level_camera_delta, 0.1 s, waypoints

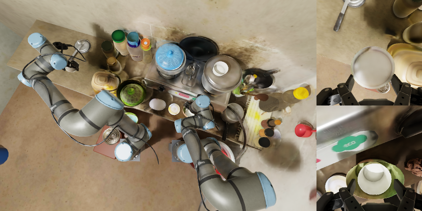R 248 1128 213, 0 100 0, 75 0 -66, 87. L -591 948 472, 0 100 1, 100 0 -1, 85. Camera 1192, 0 97 23, 100 0 0

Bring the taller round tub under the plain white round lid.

R501503500500500501500 L500500500499499500490
